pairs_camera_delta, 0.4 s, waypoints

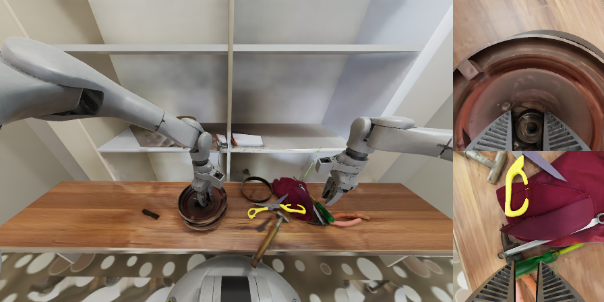R 439 212 608, 0 84 55, 25 -53 81, 29. L -97 242 673, 0 84 55, -46 49 -74, 37. Base. Camera 633, 0 -84 -55

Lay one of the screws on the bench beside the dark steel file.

R: position x=+1 y=+0 z=+1 rotation rx=+0.1 ry=+0.4 rz=+0.1 grip=+1 | L: position x=+1 y=+0 z=+2 rotation rx=+0.1 ry=-0.1 rz=+0.0 grip=-5 | base forward=+0 left=+0 turn_left=+0.0
